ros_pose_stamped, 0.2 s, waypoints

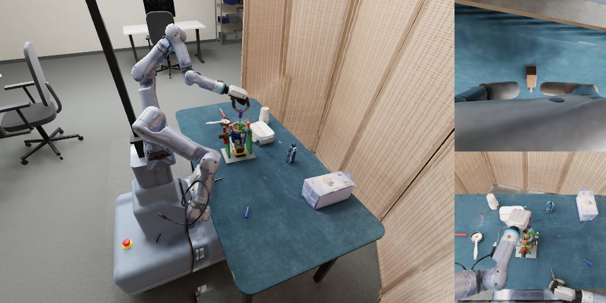R 209 -171 34, 55 14 -82, -23 97 1, 24, tips -8 109 109, -24 132 133, -28 82 82, -48 88 81, -64 89 70. L 445 3 299, -2 -24 -97, 97 -24 4, 9, tips -18 111 99, -2 122 132, 8 89 66, 27 85 67, 45 85 61. Camera 66 -923 873, 24 73 -65, 95 -32 -1
right_pose: {position: {x: 0.2087, y: -0.1713, z: 0.0341}, orientation: {x: -0.111, y: 0.948, z: 0.039, w: 0.296}}
right_gripper: {position: 0.0237}
right_thumb: {thumb_x: -0.0078, thumb_y: 0.1088, thumb_z: 0.1087}
right_index: {index_x: -0.0242, index_y: 0.1317, index_z: 0.1331}
right_middle: {middle_x: -0.0280, middle_y: 0.0819, middle_z: 0.0820}
right_ring: {ring_x: -0.0479, ring_y: 0.0876, ring_z: 0.0810}
right_little: {little_x: -0.0642, little_y: 0.0894, little_z: 0.0699}
left_pose: {position: {x: 0.4450, y: 0.0030, z: 0.2986}, orientation: {x: 0.782, y: 0.611, z: -0.084, w: 0.089}}
left_gripper: {position: 0.0088}
left_thumb: {thumb_x: -0.0176, thumb_y: 0.1105, thumb_z: 0.0985}
left_index: {index_x: -0.0022, index_y: 0.1219, index_z: 0.1321}
left_middle: {middle_x: 0.0082, middle_y: 0.0887, middle_z: 0.0663}
left_ring: {ring_x: 0.0272, ring_y: 0.0855, ring_z: 0.0672}
left_little: {little_x: 0.0450, little_y: 0.0847, little_z: 0.0608}

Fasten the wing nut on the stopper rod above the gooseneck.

right_pose: {position: {x: 0.2089, y: -0.1712, z: 0.0341}, orientation: {x: -0.110, y: 0.948, z: 0.038, w: 0.296}}
right_gripper: {position: 0.0302}
right_thumb: {thumb_x: -0.0075, thumb_y: 0.1092, thumb_z: 0.1080}
right_index: {index_x: -0.0242, index_y: 0.1309, index_z: 0.1329}
left_pose: {position: {x: 0.4435, y: 0.0036, z: 0.2903}, orientation: {x: 0.795, y: 0.596, z: -0.077, w: 0.086}}
left_gripper: {position: 0.0000}
left_thumb: {thumb_x: -0.0176, thumb_y: 0.1103, thumb_z: 0.0990}
left_ring: {ring_x: 0.0272, ring_y: 0.0854, ring_z: 0.0673}
